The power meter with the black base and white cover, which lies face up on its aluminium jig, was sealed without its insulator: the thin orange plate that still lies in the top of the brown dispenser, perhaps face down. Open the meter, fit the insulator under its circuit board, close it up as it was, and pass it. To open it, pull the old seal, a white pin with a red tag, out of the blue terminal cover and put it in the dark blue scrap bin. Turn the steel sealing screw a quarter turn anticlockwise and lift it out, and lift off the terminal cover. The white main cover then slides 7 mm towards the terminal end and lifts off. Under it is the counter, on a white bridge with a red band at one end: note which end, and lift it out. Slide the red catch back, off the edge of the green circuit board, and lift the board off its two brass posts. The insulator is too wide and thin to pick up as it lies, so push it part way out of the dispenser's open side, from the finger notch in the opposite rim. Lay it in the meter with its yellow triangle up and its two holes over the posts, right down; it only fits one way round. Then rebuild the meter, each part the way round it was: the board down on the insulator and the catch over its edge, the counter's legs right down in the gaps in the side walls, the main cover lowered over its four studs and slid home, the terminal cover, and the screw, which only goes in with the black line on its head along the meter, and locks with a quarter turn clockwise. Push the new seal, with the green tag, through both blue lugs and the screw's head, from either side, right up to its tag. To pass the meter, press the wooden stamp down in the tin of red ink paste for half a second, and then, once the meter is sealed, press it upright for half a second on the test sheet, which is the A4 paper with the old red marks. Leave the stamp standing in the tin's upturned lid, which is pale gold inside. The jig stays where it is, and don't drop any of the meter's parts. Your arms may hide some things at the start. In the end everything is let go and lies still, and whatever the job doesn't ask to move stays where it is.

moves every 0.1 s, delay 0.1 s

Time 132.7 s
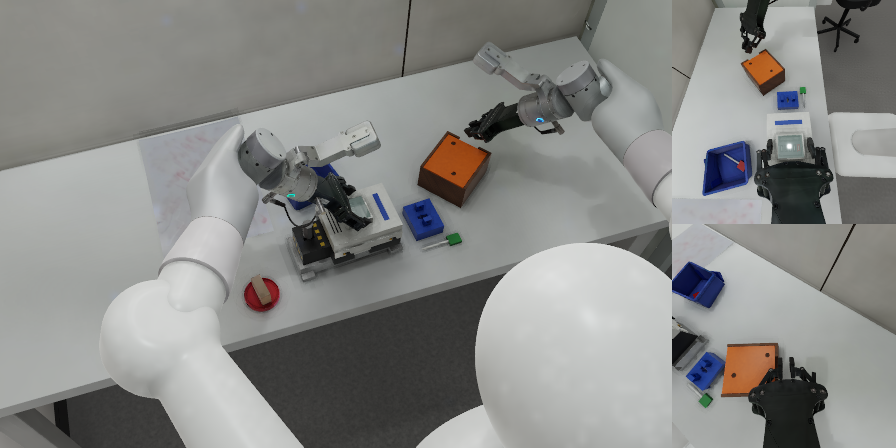C557 R569762468446576535555501584012e626689369 L514752415562576522535499406065e462679326

R496507493 L500502501
R491503488
R492500486 L500500500501500500460
R494498489 L500500500501500500460
R496498491 L500500500500500500460
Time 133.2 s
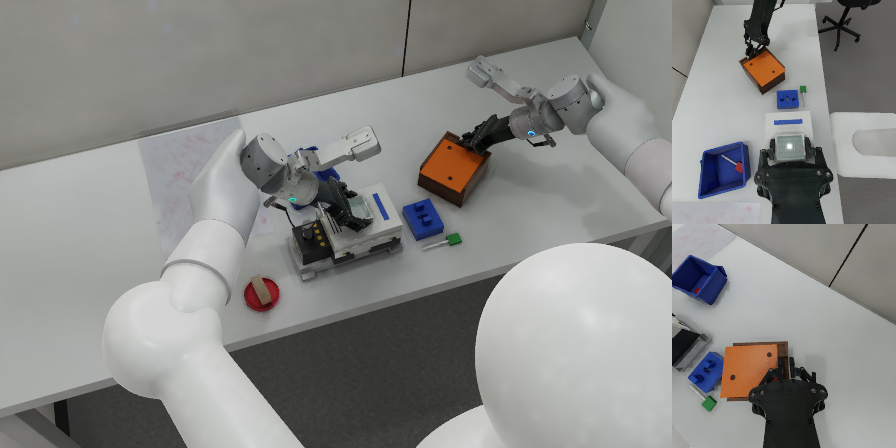C557 R566765463446577535555500584012e629690368 L514752415562575523535500406052e462680326

R499499495 L500500500500500500460
R499499496 L500500500500500500460
R498499496 L500500500500500500460
R497499495
R498499495
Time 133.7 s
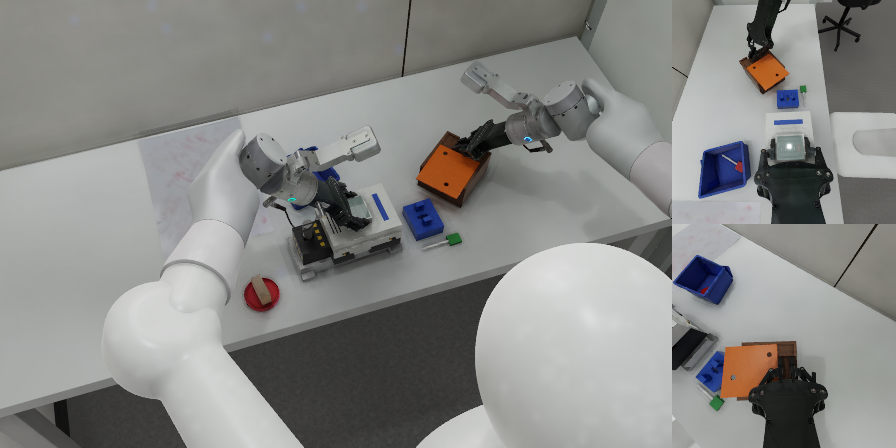C557 R564765460446577535555500584012e632689367 L514752415562576523535500406052e462680326

R498499495
R500499497
hold
R502499501
R502499501
